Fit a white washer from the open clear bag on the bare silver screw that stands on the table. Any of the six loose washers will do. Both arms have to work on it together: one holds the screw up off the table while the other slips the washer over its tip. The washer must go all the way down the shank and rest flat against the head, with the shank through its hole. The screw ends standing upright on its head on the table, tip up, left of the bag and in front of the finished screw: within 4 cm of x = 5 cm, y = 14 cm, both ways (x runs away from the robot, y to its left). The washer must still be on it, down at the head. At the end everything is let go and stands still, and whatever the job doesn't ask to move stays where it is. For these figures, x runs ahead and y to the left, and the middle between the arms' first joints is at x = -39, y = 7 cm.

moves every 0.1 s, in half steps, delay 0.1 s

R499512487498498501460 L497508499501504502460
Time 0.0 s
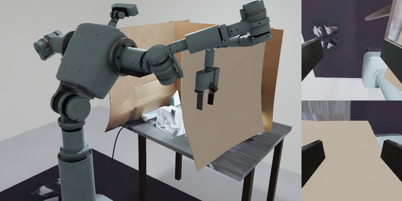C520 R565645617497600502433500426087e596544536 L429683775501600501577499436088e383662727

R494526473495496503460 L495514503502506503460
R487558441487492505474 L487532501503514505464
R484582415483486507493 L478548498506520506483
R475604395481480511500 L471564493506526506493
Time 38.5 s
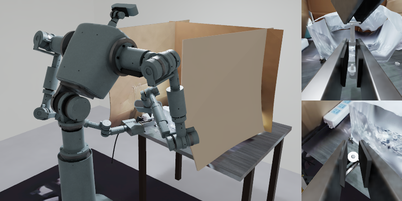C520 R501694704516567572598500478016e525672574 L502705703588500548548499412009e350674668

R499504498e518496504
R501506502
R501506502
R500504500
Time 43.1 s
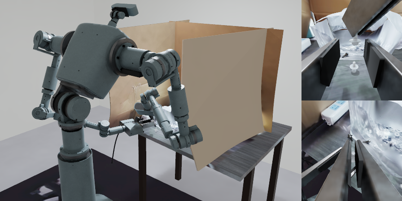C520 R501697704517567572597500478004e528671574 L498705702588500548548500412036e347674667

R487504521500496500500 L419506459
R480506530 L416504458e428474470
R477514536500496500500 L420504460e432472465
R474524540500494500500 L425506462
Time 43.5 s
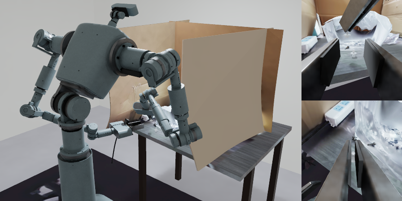C520 R498699709515567573598500479004e528670578 L482705694588500547547500412036e333670664

R481538531 L440506472
R485546522 L454504476
R490548515500498500500 L470500483e476484482
R492546509 L481502490e485488481
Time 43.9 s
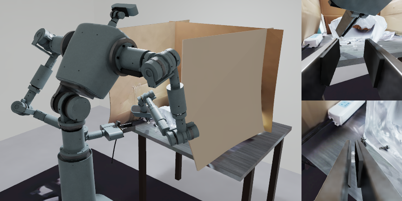C520 R494707716513567573598500482004e525670582 L470705688588500547547500412036e324666661

R498538504 L491502496
R498530501
R500520500
R499514498
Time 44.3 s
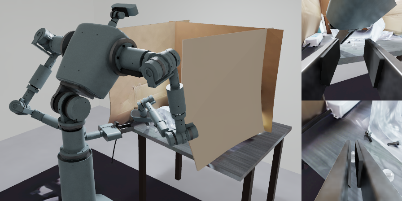C520 R494713716513567573598500483004e525670581 L469705688588500547547500412036e323665659

R499506498
hold
hold
hold
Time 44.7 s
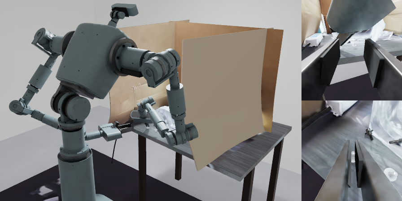C520 R494715716513567573598500483004e524670581 L469705688588500547547500412036e323665659

R500502500
R500504500
R500506500
R500504500
R500504500
R500504500
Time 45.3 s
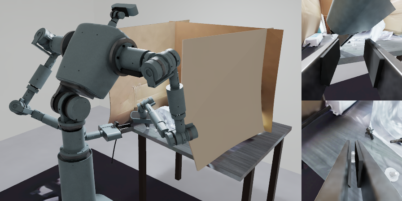C520 R494715716513567573598500483004e524670581 L469705688588500547547500412036e323665659

R500504500
R500504500
R500504500
hold
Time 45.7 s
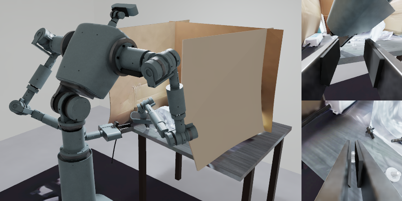C520 R494716716513567573598500483004e524670581 L469705688588500547547500412036e323665659

R500504500
R500506500
R500504500
R500500500
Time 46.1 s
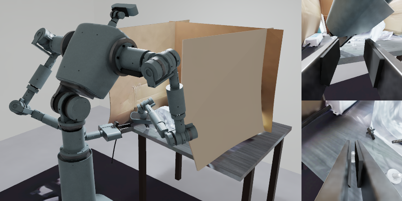C520 R494716717513566574599500483004e524670581 L469705688588500547547500412036e323665659

hold
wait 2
R500500500500500500525
R500500500500500500525
R500500500500500500512
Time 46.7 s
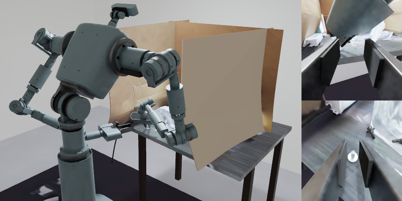C520 R494716716513566574599500483024e524670581 L469705688588500547547500412036e323665659

hold
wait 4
R500494500
R500488500
R499476494
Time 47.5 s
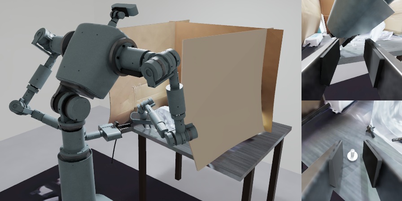C520 R494717716513567573598500482029e524670581 L469705688588500547547500412036e323665659

R500464491
R495460480
R495460471
R495468471
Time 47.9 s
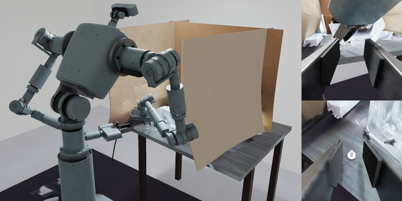C520 R494710713513567573598500482029e525670580 L469705688588500547547500412036e323665659

R494478473
R495486482
R498492488
R500496496
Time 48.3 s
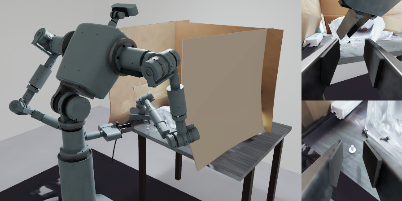C520 R492706708513567573598500482029e526671577 L469705688588500547547500412036e323665659

hold
hold
hold
hold
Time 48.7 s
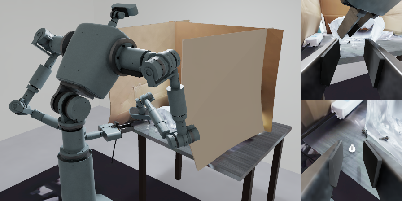C520 R492705708513567573598500482029e526671576 L469705688588500547547500412036e323665659

hold
hold
hold
hold
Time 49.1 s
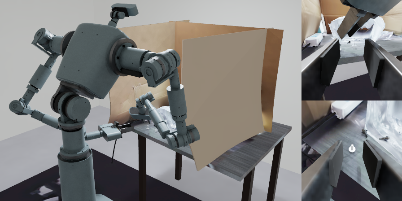C520 R492705708513567573598500482029e526671576 L469705688588500547547500412036e323665659

hold
hold
hold
hold
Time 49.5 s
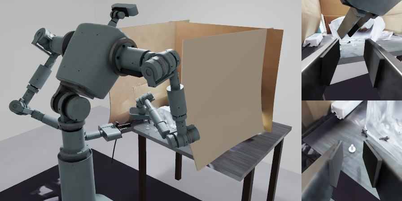C520 R492705708513567573598500482029e526671576 L469705688588500547547500412036e323665659

done
